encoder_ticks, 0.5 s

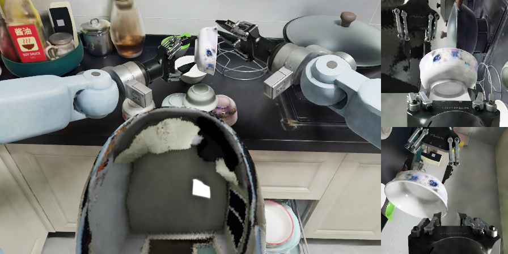R joints -109 -30 94 104 2 3 -1, 625 -73 294, 73 68 1, -22 22 95, 31. L joints 106 45 -81 -106 -26 2 -14, 629 -12 225, 70 -71 -1, 0 1 -100, 73. Camera -93 -10 631, 73 0 -69, 3 -100 2
813,1702,3122,3231,2073,2081,2036,31,3250,2563,1130,848,1754,2075,1891,73

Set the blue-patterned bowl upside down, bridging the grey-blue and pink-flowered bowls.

764,1600,3071,3039,1908,2218,2077,31,3114,2534,1218,897,1939,1926,2091,32
